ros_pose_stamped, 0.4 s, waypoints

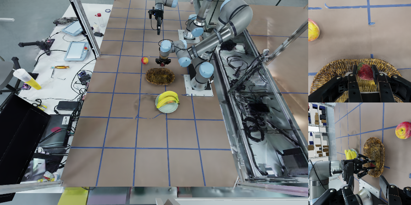R 395 34 310, 0 82 -58, 1 -58 -82, 54. L 348 218 111, -1 -34 -94, -100 3 0, 33. Camera 454 1131 1030, -3 -48 -88, -100 -1 4
right_pose: {position: {x: 0.3954, y: 0.0341, z: 0.3100}, orientation: {x: -0.888, y: -0.005, z: 0.000, w: 0.460}}
right_gripper: {position: 0.0542}
left_pose: {position: {x: 0.3483, y: 0.2179, z: 0.1113}, orientation: {x: 0.687, y: -0.706, z: 0.118, w: 0.123}}
left_gripper: {position: 0.0334}

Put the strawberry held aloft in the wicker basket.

right_pose: {position: {x: 0.3954, y: 0.0340, z: 0.3098}, orientation: {x: -0.888, y: -0.004, z: 0.000, w: 0.460}}
right_gripper: {position: 0.0538}
left_pose: {position: {x: 0.3157, y: 0.3036, z: 0.0564}, orientation: {x: 0.709, y: -0.706, z: 0.001, w: -0.001}}
left_gripper: {position: 0.0000}
